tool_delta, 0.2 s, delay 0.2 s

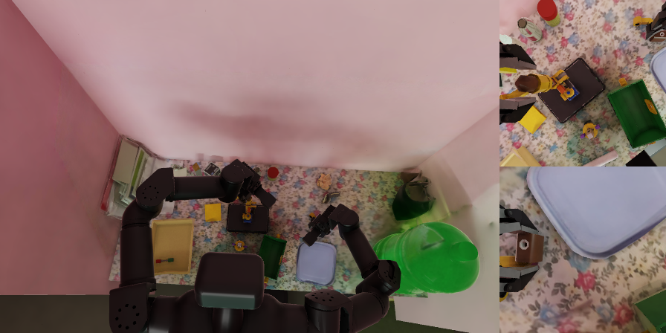R 320 1383 277, -4 100 -4, -72 0 69, 44. L -1 1172 377, 1 100 -4, -70 -2 -72, 40. Camera 1399, 0 92 40, 100 -1 0

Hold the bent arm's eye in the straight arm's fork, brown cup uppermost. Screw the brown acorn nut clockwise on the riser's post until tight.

R500500500500500500456 L503500500501499467500
